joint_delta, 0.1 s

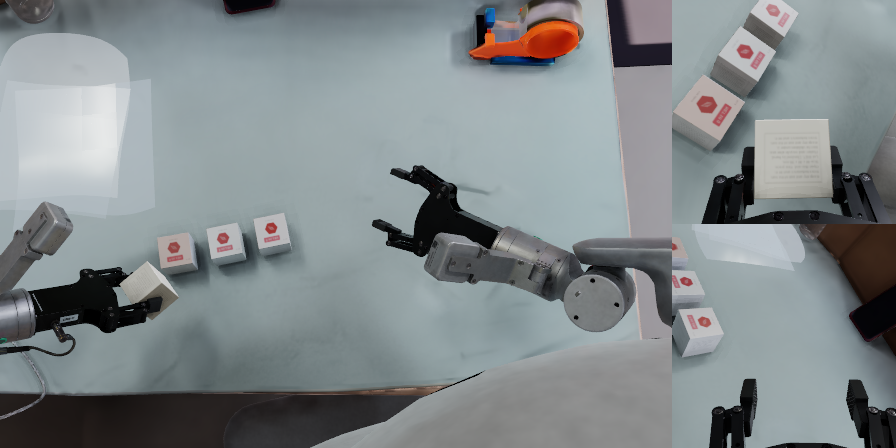R joints 45 59 -105 -107 19 -8 -27, 373 -74 174, 66 68 -31, 72 -47 51, 60. L joints -64 66 116 -76 -72 -7 -51, 341 253 113, 11 -80 -59, -82 -42 40, 43. Camera 137 48 985, 27 -6 -96, -21 -98 0

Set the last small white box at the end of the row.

R483477504526520444494501 L520474473533434555446457
